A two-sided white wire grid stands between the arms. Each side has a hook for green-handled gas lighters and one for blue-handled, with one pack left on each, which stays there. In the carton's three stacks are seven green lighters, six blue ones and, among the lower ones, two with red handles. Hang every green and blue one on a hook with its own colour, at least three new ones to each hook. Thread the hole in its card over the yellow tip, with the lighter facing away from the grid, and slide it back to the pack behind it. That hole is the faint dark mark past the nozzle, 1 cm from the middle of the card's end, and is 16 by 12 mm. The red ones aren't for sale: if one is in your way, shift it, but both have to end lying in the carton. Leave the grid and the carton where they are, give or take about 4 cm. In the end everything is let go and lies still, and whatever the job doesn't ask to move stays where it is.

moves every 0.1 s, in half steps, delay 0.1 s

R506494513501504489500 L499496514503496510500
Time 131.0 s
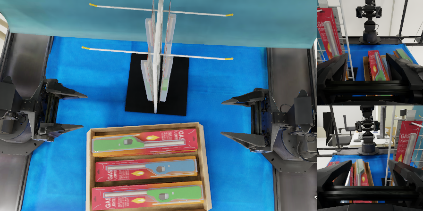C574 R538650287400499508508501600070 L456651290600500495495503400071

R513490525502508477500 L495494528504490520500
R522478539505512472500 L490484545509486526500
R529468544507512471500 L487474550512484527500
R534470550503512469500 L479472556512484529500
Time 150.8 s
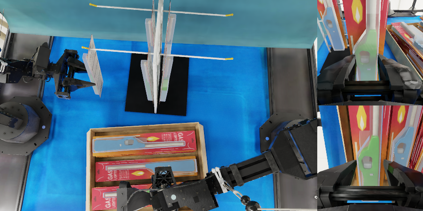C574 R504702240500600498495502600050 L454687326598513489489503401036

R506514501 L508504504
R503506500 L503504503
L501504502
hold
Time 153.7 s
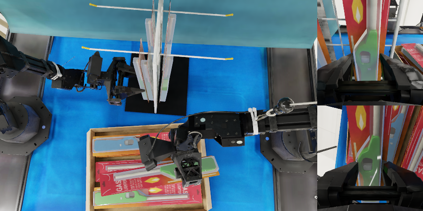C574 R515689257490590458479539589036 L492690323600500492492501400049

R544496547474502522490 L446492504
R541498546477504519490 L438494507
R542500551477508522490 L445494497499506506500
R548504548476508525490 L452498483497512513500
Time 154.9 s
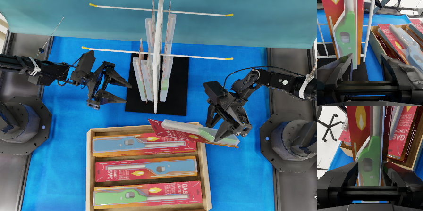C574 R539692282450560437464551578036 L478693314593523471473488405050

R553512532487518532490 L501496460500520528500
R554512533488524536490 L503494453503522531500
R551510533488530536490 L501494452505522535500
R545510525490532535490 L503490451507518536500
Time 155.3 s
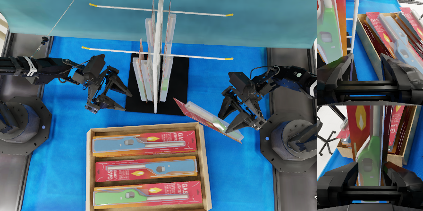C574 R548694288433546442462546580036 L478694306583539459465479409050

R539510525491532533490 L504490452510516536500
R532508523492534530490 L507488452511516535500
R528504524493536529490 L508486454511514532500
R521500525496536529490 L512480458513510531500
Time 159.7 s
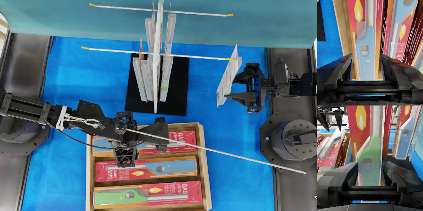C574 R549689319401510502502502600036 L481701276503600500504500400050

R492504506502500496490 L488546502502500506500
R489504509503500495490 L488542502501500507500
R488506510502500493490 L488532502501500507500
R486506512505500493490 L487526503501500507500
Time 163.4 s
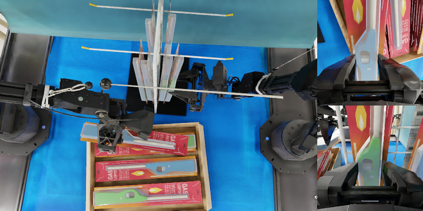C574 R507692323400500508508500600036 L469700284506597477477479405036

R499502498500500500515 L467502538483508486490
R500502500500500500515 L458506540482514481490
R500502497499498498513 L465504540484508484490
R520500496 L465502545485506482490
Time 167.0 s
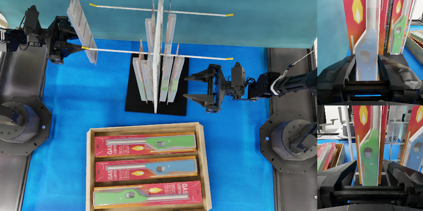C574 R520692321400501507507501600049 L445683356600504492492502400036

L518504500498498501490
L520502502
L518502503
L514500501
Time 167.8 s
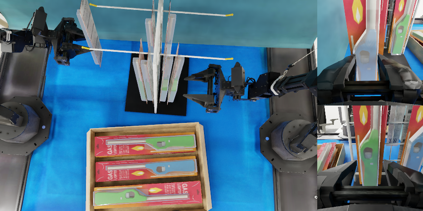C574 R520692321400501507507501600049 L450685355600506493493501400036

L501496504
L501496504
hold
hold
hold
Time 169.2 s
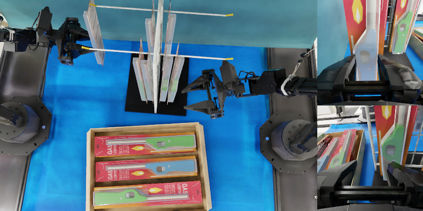C574 R519693310405525484487515598049 L453687356599509492491502400036

R483488446502474465500 L521504500
R482486444503474463500 L526502499
R479486444506476464500 L518500500
R478484443507478465500 L508500501
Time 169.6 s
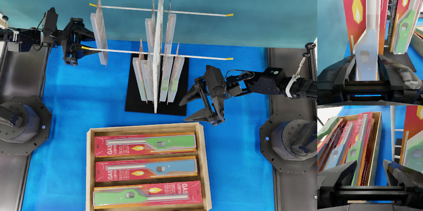C574 R517693299417546468477524594049 L457687355599511491491503400036

R475482445507482465500
R474478447509484467500
R470476449513484468500
R469476450513484468500
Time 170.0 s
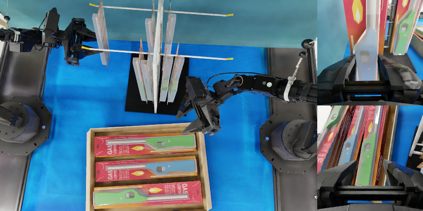C574 R515693289435565461475530592049 L457687355599511491491503400036

R466480453516486466500
R466484456517490465500
R463488458520492465500
R461488462522494464500
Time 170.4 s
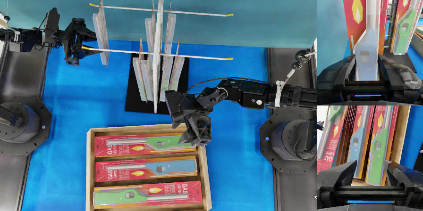C574 R512691280455581462477530592049 L457688355599512492491503400036

R460492468526496465500
R460494471527498467500
R461498478528502471500
R462502485529504473500
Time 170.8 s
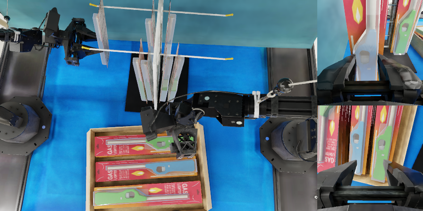C574 R507692275481595476485521596049 L457688355599512492491503400036

R464510501529506476500
R466514513528508477500
R472506510518506487500
R480508507512502495500
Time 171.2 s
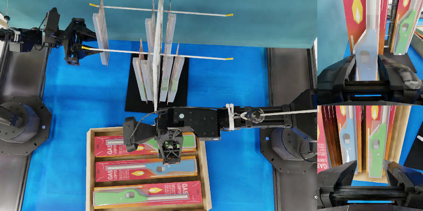C574 R505696277496599490491510599049 L457688355599512492491503400036

R481510503507500499500
R483512501506502501500
R480506498506502501500
R480504498
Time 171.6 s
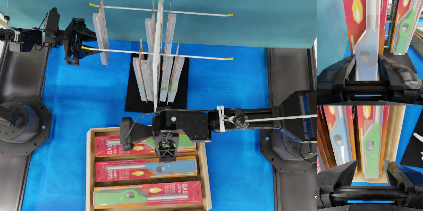C574 R505699279501600495494505600049 L457688355599512492491503400036

R480504498505500503500
R482504497
R480504498505500503500
R482500494
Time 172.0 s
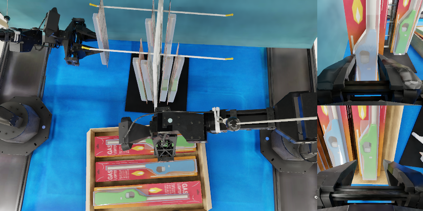C574 R505702280504600497495503600049 L457688355599512492491503400036

R484494493
R482490491501498507500
R482490491501498507500
R482490491501500507500
R482490491501498507500
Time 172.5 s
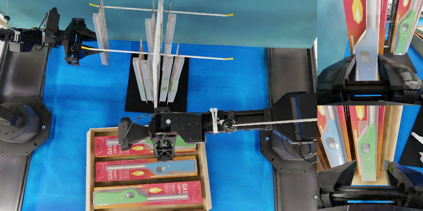C574 R504703281505600498495502600049 L457688355599512492491503400036

R488492492
R492496496
R494496499
R497498500
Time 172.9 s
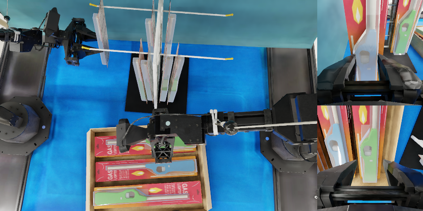C574 R503702280502600499494501600049 L457688355599512492491503400036

hold
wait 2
R503524500499500514500
R504550499496500527500
R506556498497500521500 L530500498499500498490
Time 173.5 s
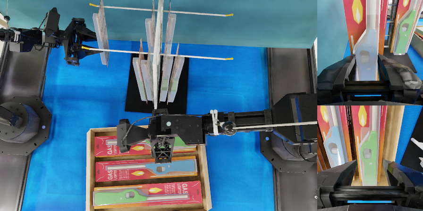C574 R502705280498600499494501600049 L457688355599512492491503400036

R506548501499500511500 L560500497499500496490
R507538502 L570504491
R507530502 L576504488498502494490
R508526501 L579504491498500491490
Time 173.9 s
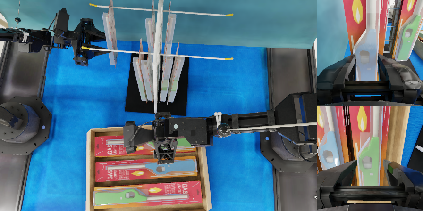C574 R501712279489599498495501600049 L466687355599509492492502400036

R508522501 L569506495499500493490
R508516501 L573504491501500492490
R511512501 L580504493501500489490
R511510501 L565504493501500492490
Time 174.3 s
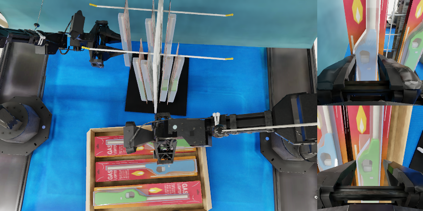C574 R501714279489599498495501600049 L478688354600504493493501400036

R508510501 L566504492501502492490
R508510501 L573502494499500490490
R508506501 L559500495501500492490
R506504501 L539500491
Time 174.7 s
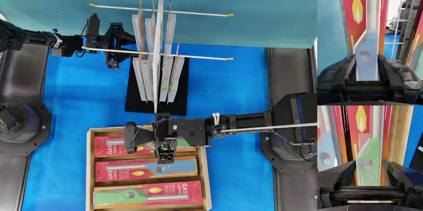C574 R502715279490599498494501600049 L491688353600498492492501400036

L517500499
L507500499
R500500500498500501460 L504500499503500500515
R500500500498500501460 L503498497503502500515
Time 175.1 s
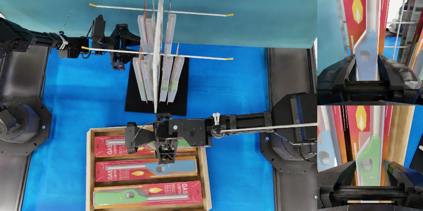C574 R502716279490599498494501600043 L493688353600497493493501400036

R501500502499502498464 L505498496502502499513
R501498502500500500465 L503500495
R500498500500500500465 L502500496
hold
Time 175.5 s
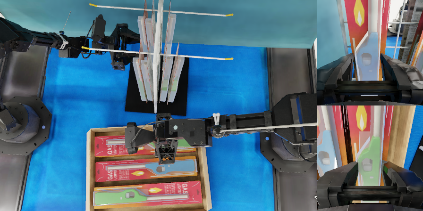C574 R502716279490599498494501600036 L493688353600497493493501400050

hold
L472498500
L442500502
L434502506
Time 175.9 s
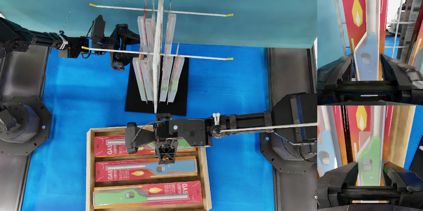C574 R502716279490599498494502600036 L492689352600497491491502400050

R500470500 L439496486497506513500
R500440500 L448494457496516524500
R513420503491498505490 L463494440497520531500
R525410505483496511490 L472500435499520533500
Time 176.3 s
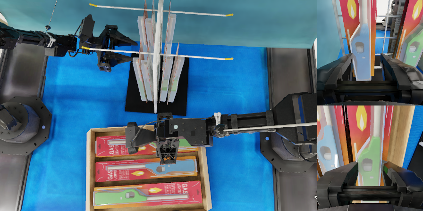C574 R504712279493600497493503600036 L483689349599505485485500401050

R526430512486498512490 L482502450501514526500
R544454518482500513490 L486504446501514526500
R562468518477496514490 L489504437497514528500
R559474518477498514490 L490502441498512525500
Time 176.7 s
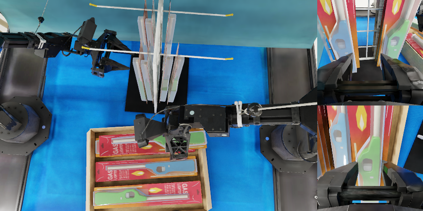C574 R510702280487598486489513599036 L480689340595521476476496403050

R559480521477500516490 L491502440499512527500
R566490523477498516490 L490504438500512528500
R570492525477500519490 L490502435500512528500
R570494528478502521490 L489502428500514528500
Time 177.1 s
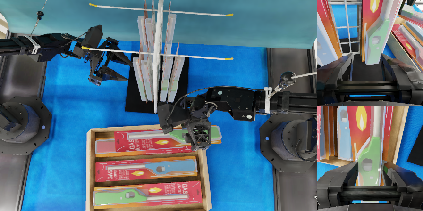C574 R522699283479594472483525595036 L480689329588536468469491405050

R571496529480502522490 L490502422502514530500
R562498527480504520490 L491502430502512527500
R559500524481506521490 L492502428502510530500
R562502521481506524490 L492502425503508531500
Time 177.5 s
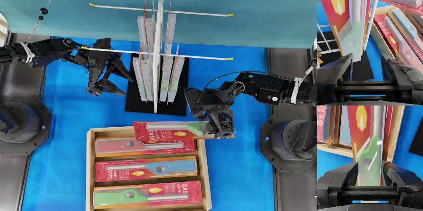C574 R534697288467586462478532592036 L479689316577550461463485408050

R555502519482506523490 L495500431503508526500
R549504519482508523490 L500496432505510525500
R550504516481508524490 L503494432505508527500
R543502514484508521490 L504492439505506522500
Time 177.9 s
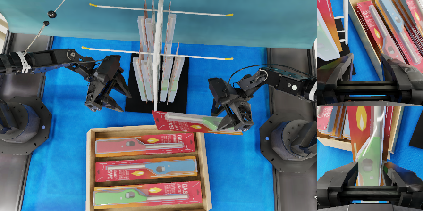C574 R544697291453576455473536589036 L478690303564564456461477411050

R540502513484512524490 L506490435507506520500
R537502510483512527490 L509488435506504523500
R530502508485512523490 L511486444505504519500
R526500507485514523490 L511486441508504519500
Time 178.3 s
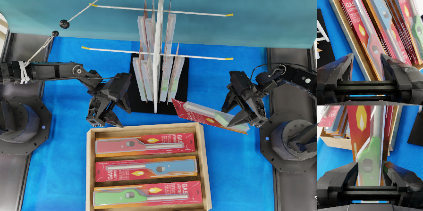C574 R551696294439565454471536589036 L479690290551574455462472412050

R525500508486514527490 L514484439508502522500
R521500509488514523490 L515486446507502518500
R518502509486518524490 L514490442510502521500
R518504506488518526490 L517490439511498525500
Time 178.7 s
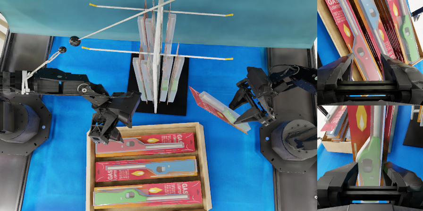C574 R555695296427553457472534590036 L480688279539581457464470412050

R515504506488516523490 L516492447508498519500
R512504508488518523490 L515492440513498518500
R511504507489520525490 L517492436516492523500
R509502505490520522490 L517494442514494520500
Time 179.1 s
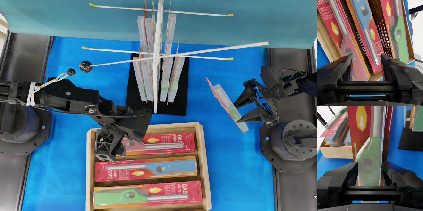C574 R558695298415539465476530592036 L482687267525590464473471408050

R506500510492520522490 L513496437515494518500
R503498513495522525490 L513496437520488520500
R502498512494520521490 L512496443518490516500
R498492517495520522490 L507500437520490515500
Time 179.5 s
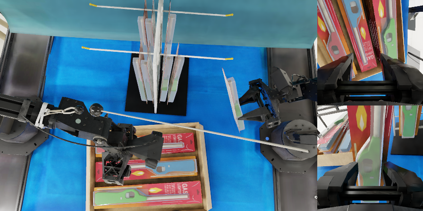C574 R559695301408529475482526595036 L482687257515595473481476405050

R495486525501522526490 L506502432524484516500
R497490518498518520490 L507500450517488511500
R492486525503518519490 L500508448519486510500
R487480534508518522490 L500512448522480510500
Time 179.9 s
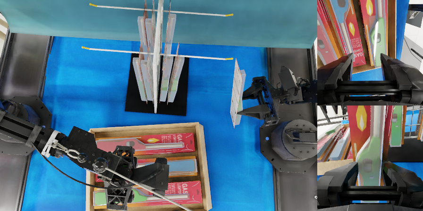C574 R558692307402518488491518598036 L481688245505599487492487401050

R485476538511518522490 L499532449523480509500
R484478534508514519490 L498542454518486506500
R485482526504510515490 L501542470514488504500
R484484524505506512490 L508522488507492499500
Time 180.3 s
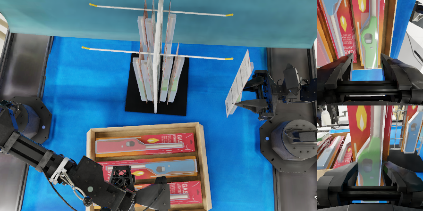C574 R557689313400509498499508600036 L479695238498600498501498400050

R482488525506506510490 L509506498
R482490523506504508490 L510496499
R486492514502502506490 L511496501
R488500510498502501490 L510496499
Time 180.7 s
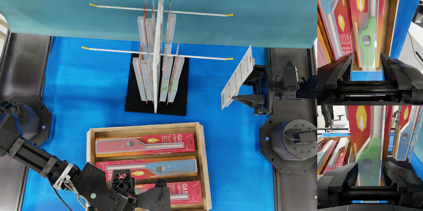C574 R554686317400505502502501600036 L479697237497600500503500400050

R485506507497500497490 L510496499
R484510506 L508496501
R483510504497498497490 L506496501
R484510506496498495490
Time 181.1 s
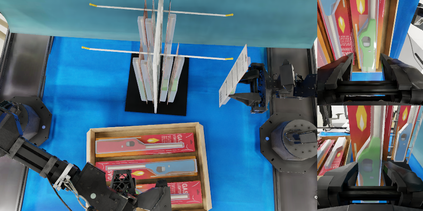C574 R552686319400506503503500600036 L480697237499600500504500400050

R488510505
R493506501
R496504501
R497504500
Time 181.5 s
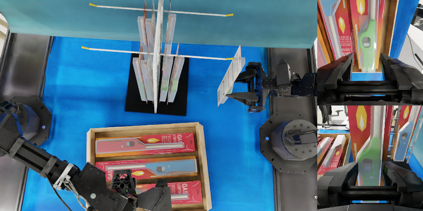C574 R550687319400509502502499600036 L480697237499600500504500400050

R497504500
R497504500
R497502497
hold
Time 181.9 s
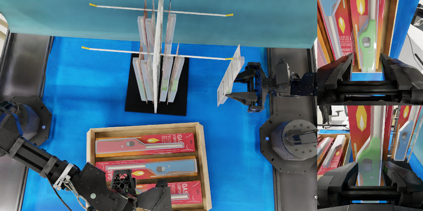C574 R550687319400509502502500600036 L480697237499600500504500400050

hold
hold
R498502501502500499490 L500524500501500486500
R497502503503500497490 L502548499502498475500
R497502503 L495542497502500480500
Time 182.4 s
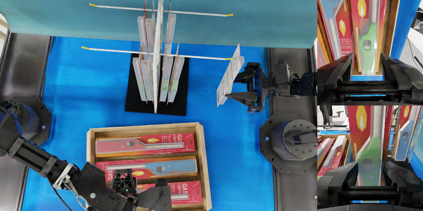C574 R550688319400508502502501600036 L482699237504600501506500400050

R497504503502500496490 L491538492501504492500
R496504501 L492538496
R496504501 L494542499
R497504500502500496490 L493538501
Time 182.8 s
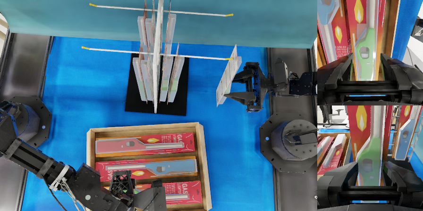C574 R549688319401510502502500600036 L482704236512599500505499400050

R494506502 L490536501
R491506502501500494490 L490534503
R488508502502498493490 L490530503
R488510505504498492490 L490524503
